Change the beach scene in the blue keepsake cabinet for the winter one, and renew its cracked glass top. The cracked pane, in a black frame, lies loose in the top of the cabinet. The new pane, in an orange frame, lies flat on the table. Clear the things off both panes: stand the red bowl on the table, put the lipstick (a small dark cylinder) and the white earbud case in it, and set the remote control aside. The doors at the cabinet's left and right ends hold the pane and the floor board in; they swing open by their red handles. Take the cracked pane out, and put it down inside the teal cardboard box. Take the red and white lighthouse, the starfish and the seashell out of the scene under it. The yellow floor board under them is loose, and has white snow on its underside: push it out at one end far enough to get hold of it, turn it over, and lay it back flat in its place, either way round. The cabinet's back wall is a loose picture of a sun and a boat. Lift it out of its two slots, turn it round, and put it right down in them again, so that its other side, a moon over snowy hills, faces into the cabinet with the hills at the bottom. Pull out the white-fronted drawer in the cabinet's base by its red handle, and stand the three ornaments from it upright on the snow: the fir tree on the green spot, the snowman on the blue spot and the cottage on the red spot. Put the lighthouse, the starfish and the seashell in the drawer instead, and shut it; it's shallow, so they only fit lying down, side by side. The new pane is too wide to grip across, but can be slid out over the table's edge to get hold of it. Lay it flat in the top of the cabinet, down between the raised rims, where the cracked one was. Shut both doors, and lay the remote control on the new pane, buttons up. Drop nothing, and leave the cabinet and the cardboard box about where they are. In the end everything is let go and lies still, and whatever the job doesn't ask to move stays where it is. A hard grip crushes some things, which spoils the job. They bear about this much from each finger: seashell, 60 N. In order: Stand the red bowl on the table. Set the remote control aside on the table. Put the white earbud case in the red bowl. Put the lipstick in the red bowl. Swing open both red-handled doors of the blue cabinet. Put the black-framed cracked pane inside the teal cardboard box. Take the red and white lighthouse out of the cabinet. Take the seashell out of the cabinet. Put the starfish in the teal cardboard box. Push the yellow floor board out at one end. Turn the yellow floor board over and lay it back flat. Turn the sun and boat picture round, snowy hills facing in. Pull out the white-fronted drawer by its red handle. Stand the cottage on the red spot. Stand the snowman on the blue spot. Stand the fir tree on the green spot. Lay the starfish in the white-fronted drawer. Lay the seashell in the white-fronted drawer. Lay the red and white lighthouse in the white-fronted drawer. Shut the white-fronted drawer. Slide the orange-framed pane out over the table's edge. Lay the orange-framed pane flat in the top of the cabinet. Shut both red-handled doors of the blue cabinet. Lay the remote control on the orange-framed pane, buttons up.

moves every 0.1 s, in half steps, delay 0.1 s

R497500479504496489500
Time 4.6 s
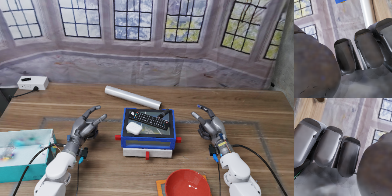C544 R555687423413485547464455419094e597668279 L462691421590491542466546582096e423668281

R497500457506494479500
R497500439507492472500
R492502427509490468500
R495502425512490465500
R495502425512488465500
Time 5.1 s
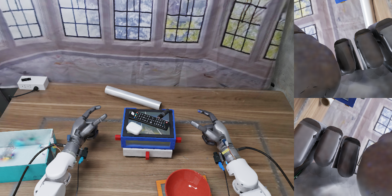C544 R554687409409504541460472413094e606665271 L462691421590491542466546582096e423668281

R496504429511488467489
R497504430511490467489
R496504432512490465490
R496506432512488465494
R497506433511488467491
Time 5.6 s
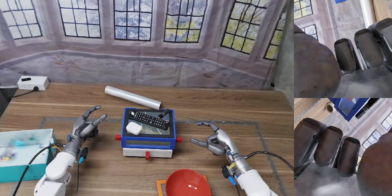C544 R553688392410530533464494407077e617656261 L462691421590491542466546582096e423668281

R498508435511490467493
R498510435512490465491
R498512435512488465494
R500512436512488468491
R499514439512488468493
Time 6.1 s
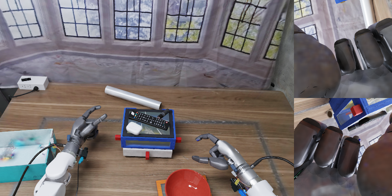C544 R553690377420552530474515405057e626644254 L462691421590491542466546582096e423668281

R498518438511490467491
R498516438512490465493
R495518435512488465492
R497520436512488468495e507470462
R495522437512488468500e500484452
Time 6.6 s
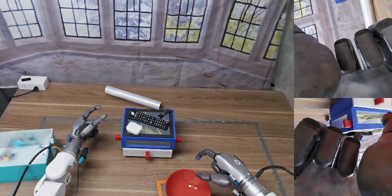C544 R552695362437572530492533406041e632632248 L462691421590491542466546582096e423668281

R499522439512492468500
R497522439512492468500
R494524436512490468500
R495516459507494481500e494498463
R496514466505494485500e491506463
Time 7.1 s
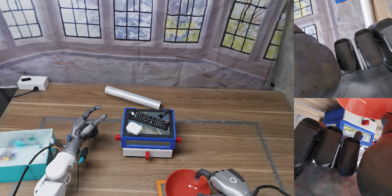C544 R552700349455582534509542410041e632628240 L462691421590491542466546582096e423668281

R499512469508494485500
R496512469508496485500
R497512473505498488500
R496508477503498492500
R497508481503498492500
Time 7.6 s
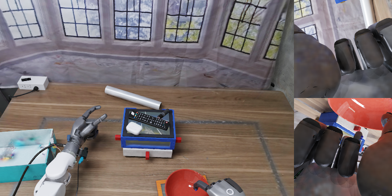C544 R551703342464586537519546413041e631627234 L462691421590491542466546582096e423668281

R500506484503498492500
R498506486502498493500
R498506486503498495500
R498506486503498495500
R499506487
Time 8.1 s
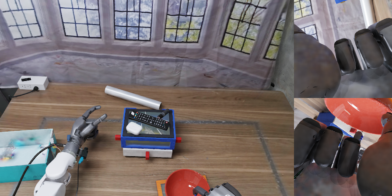C544 R551705338469587539524547415041e631626232 L462691421590491542466546582096e423668281

R498504491
hold
hold
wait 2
R494512500501502499500
R492524499
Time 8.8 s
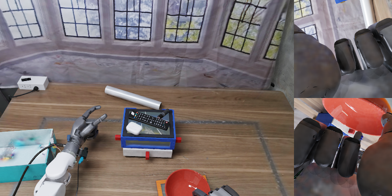C544 R551707337471587540524547415041e631627232 L462691421590491542466546582096e423668281

R492530499497502500500
R497528503
R498522504
R500518503
R501510501
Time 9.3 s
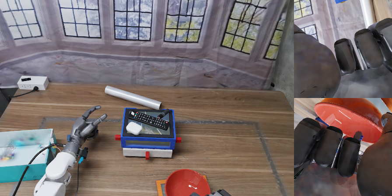C544 R549712337471587539524546414041e630630233 L462691421590491542466546582096e423668281

R501512501
R501514501
R501516501
R501514501
R501510501500502500461
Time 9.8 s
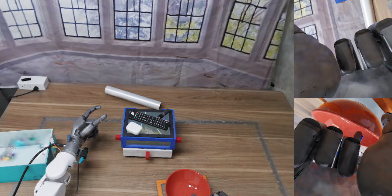C544 R549716337471587539523546414041e629632233 L462691421590491542466546582096e423668281

R501504501500502500461
R501502501500500500495
hold
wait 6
R500480500
R501460499
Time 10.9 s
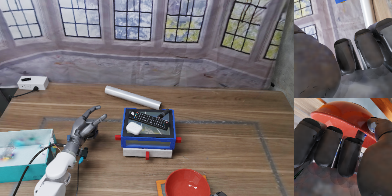C544 R550716337472588539523546414005e629632234 L462691421590491542466546582096e423668281

R523458517
R545466532
R546476534
R549486534
R552492537e501502507
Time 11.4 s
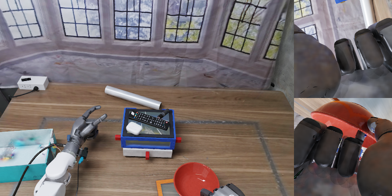C544 R557710341471588538523545414005e631627235 L462691421590491542466546582096e423668281

R561496545e501508510
R565492549
R565490549
R562492546
R562494546e500514521
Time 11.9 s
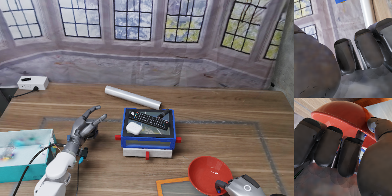C544 R572711350471588538523545414005e632627239 L462691421590491542466546582096e423668281

R562494546e497520521
R561492548
R561492548
R561494548
R561496545e495524534
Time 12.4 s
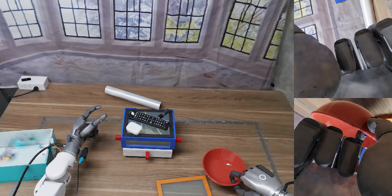C544 R589712360471588538523545414005e633630247 L462691421590491542466546582096e423668281

R562494546e492532531
R559492549
R554490546
R536490532
R524502524
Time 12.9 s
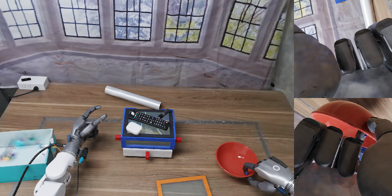C544 R602712368472588538523545414005e632634255 L462691421590491542466546582096e423668281

R519510521e487532522
R514512519e486532520
R512502519
R509498519
R502504511
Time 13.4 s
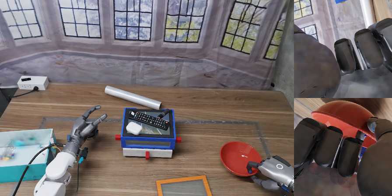C544 R607716371472588538523545414005e630639260 L462691421590491542466546582096e423668281

R498506507
R494506505
R494506505
R494504502
R496502501501498501533
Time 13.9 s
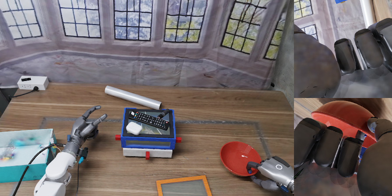C544 R608718372472588539523546414005e629641262 L462691421590491542466546582096e423668281

R496500501501498501533
R496498501501500501519
R494500500
R494500500
hold
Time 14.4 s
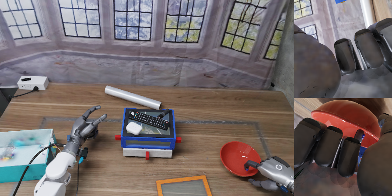C544 R607718373471587540523546414031e629641262 L462691421590491542466546582096e423668281

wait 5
R500476500 L516498500504508510500
R500456500 L534494499504514520500
R503446500 L544488501507518526500
R502448496 L548486500510520529500
R500468497 L548486500510522529496
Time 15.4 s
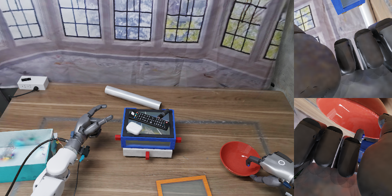C544 R607710373471587540522547415031e630637260 L469690421594503533468538587096e421666284

R500492497 L547486501510522529500
R502504496e495512494 L545484503508522530495
Re495514494 L544484501508522530500
R501498501 L544484501511522530495
R503496503 L543484500511522530500
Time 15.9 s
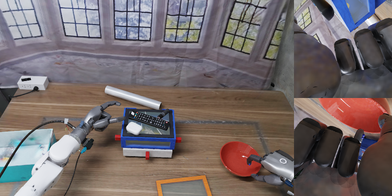C544 R607708372471587540523547415031e631636258 L481688420595527515478524595087e417661291

L541486501510522529495
L538484501510522529500
L538486501510520529495
L535486501511520530500
L535486501511520530500
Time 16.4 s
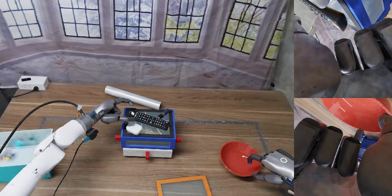C544 R607707373471587540523547415031e631636258 L491686419586551501492511599077e416655299

L532486503509520532500
Re495512497 L531486502509520532493
Re495512497 L531484502511520530493
R503496503 L528486502511518530495
R503498503 L528488502509518532500
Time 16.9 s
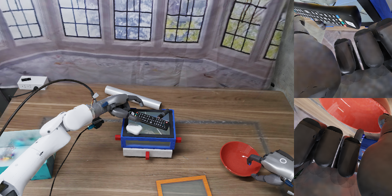C544 R607708372471587540523547415031e630637257 L498685419567573493507503600067e416648307

L528488502509518532500
L530486503511518530500
L530484500511520530500
L528486499510518529500
L520486501507510517500
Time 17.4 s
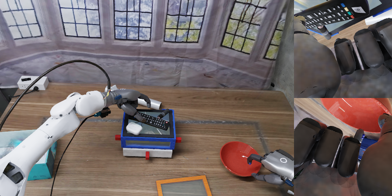C544 R607707373471587540523547415031e630638257 L504684419540591491524499597065e418641316

L517490498506510516500
L514496495504512520500
L519492497504512520500
L520488498507512520500
L519490497507512520500
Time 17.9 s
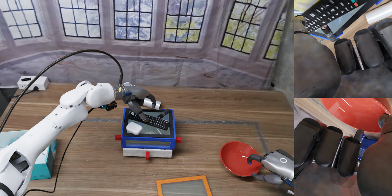C544 R607707373471587540523547415031e630638257 L507683418525596492532500595065e421636320

L517492495505510514500
L511494498502506506500
L504498499
hold
hold
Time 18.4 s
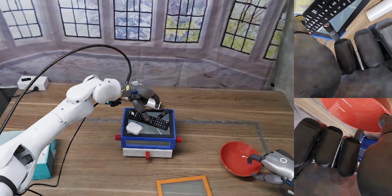C544 R607707373471587540523547415031e630638257 L509682418517598493537500593065e422634323

hold
L499514499
L497526497
L498536494
L499536493
L499530493
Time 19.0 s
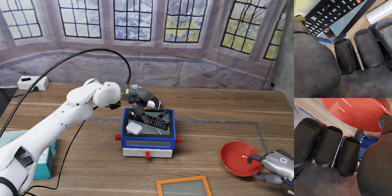C544 R607707373471587540523547415031e630638257 L509686418517598494537499593065e423635322

L499522496
L500514497
L501514499
L501516499
L500518497
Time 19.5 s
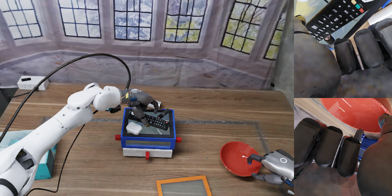C544 R607707373471587540523547415031e630638257 L509690417517598494537500593065e423636322

L500518497
L503514497
L503508497499500501460
L500504497500500500460
L500502500500498500462
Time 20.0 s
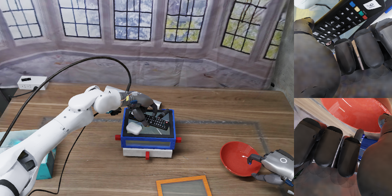C544 R607707373471587540523547415031e630638257 L509693417516598493537500593041e424637322

L500502500500498500463
L499502499500500500463
hold
hold
hold
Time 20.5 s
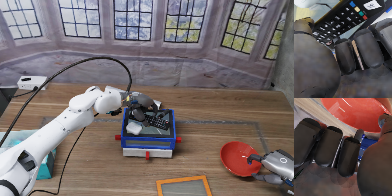C544 R607707373471587540523547415031e630638257 L509693417516598494537500593041e423637321

hold
L497478500
L499454501
L475436484501502499490
L454424469503504497490
L439454461503504500490
L439484458503504500490
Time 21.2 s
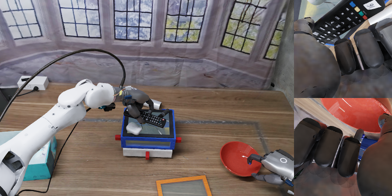C544 R607707373471587540523547415031e630638257 L503683412516598493539501592041e416635318

L442498453500506500490
L459498469
L461504471
L456510462501504499490
L445518456
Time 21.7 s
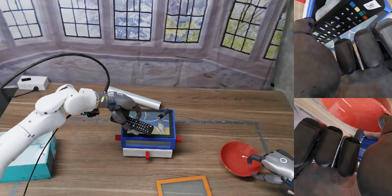C544 R607707373471587540523547415031e630638257 L489683401516598492542500591041e404633308

L461512471
L463516471501502499490
L460522464503504497490
L447534459500504500490
L463524471
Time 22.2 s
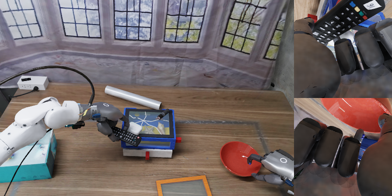C544 R607707373471587540523547415031e630638257 L478689392516598492544500590041e396632299

L466524474
L462530469501502499490
L453542462
L466530474
L466532477500502500490
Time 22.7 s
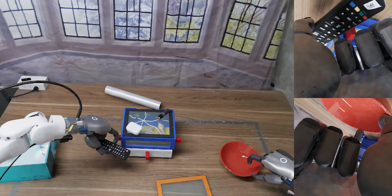C544 R607707373471587540523547415031e630638257 L469698384516598492545500589041e392630291

L463536474
L452548467499502501490
L467534475
L470536478500502500490
L466542474
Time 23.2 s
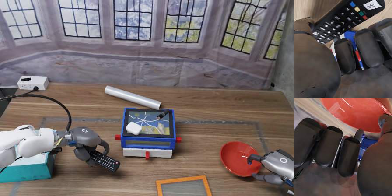C544 R607707373471587540523547415031e630638257 L461706379516598492548500588041e390630287

L457552469499502501490
L470540476e502516487
L484536488e507524493
L493534495
L496534496
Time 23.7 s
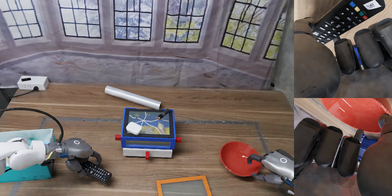C544 R607707373471587540523547415031e630638257 L453716373514599492549500587041e390632284

L497528497
L500522497
L502516496
L504512499
L506512500
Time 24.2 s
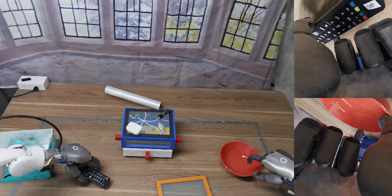C544 R607707373471587540523547415031e630638257 L452723372514599492549500587041e391635284

L507512502
L507512502
L507512502
L505504503500502497520
L504500502499502499520
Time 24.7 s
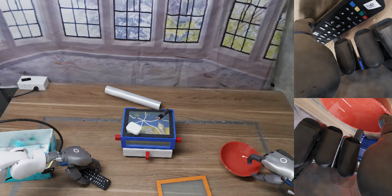C544 R607707373471587540523547415031e630638257 L452726372515598492549500587041e392637285

L504500502500500500517
L505498503
L504498502
L503498500
L503498500
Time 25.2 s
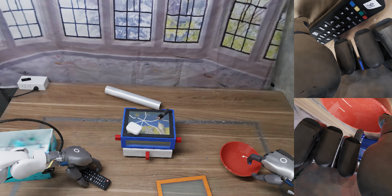C544 R607707373471587540523547415031e630638257 L452726372515599491549500587056e393637285

hold
hold
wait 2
R483494507500496497500 L500478500
R464490513498492494500 L499456501
R443482524499488493500 L497450503
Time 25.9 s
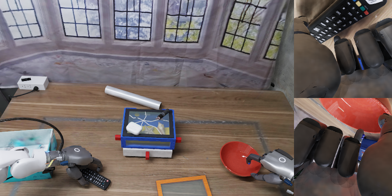C544 R605707373472588539525546415031e630638258 L453723372516598491549500587056e392636285

R433478527498488491500 L497456503
R433478527498488491500 L499464501
R433478527498486491506 L497480503
R433480527498486491506 L497492503
R429476528498486491500
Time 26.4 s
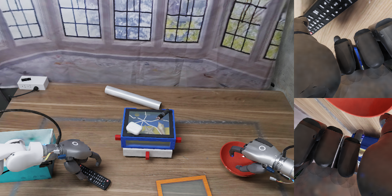C544 R589703380475591532538540416036e630638264 L453715372515598491549500587056e389632283

R427476530498486491508 Le503512495
R427476530498486491508 Le503512495
R426476528498486491500
R425476527498486491509
R425476527498486491508
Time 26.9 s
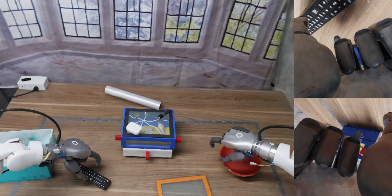C544 R572699386481595526550532420047e628640274 L453715373515598491549500587056e390633283

R426476528498486491500
R426474528499486490508
R425474527499486490508
R425474527498486491500
R425476527496488490509 Le504512496
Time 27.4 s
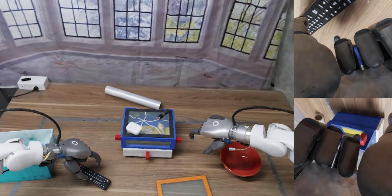C544 R554695392487597521562525425057e622642288 L453715373515598492549500587056e390633283

R428476527498488489509 Le504514496
R426476525498488491500
R428478524498488491508
R428480524499488490508
R429480523499488490500
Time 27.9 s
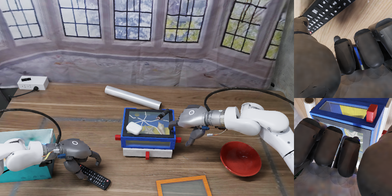C544 R537690398494598517571516431071e612643303 L453715373515598491549500587056e390635282

R428482521498490491500
R428482521498490491500
R428482521499490490500
R429482520499490490500
R429482520498492491500
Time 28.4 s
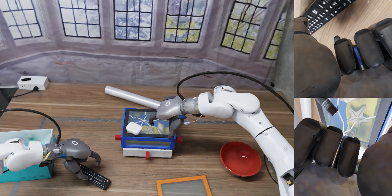C544 R521687403500599515577510437072e600641316 L453715373515598492549500587056e390635282

R431484519498492491500 Le504512496
R435486517499492490500 Le504512496
R445488514501494492500
R455490510500496494500
R467494508499496496500
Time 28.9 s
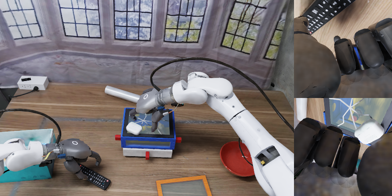C544 R503683407507599515581503442072e586635327 L453715373515598491549500587056e391636282

R474496507
R487498506
R490500504500500497500
R487500503
R483498502500498497500
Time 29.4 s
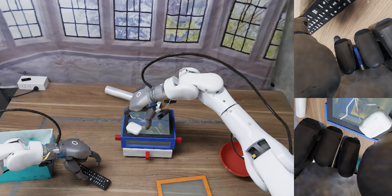C544 R499682408508599514582501443072e581632329 L453715373515598492549500587056e391636282

R486498502
R487498503
R486500502499498499500
R489500502
R496500501
